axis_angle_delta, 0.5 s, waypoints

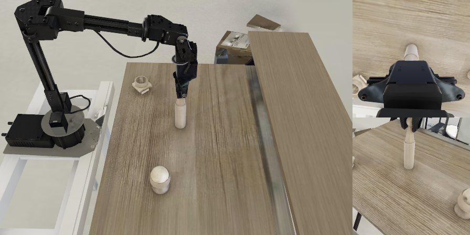R 305 53 136, 0 1 -100, 17 -98 -1, 19. Camera 319 -478 645, -3 65 -76, 100 4 0

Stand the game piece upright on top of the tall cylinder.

position: 0.0 0.0 0.0; rotation: -0.23 -0.92 0.31 0.2; gripper: 4.4
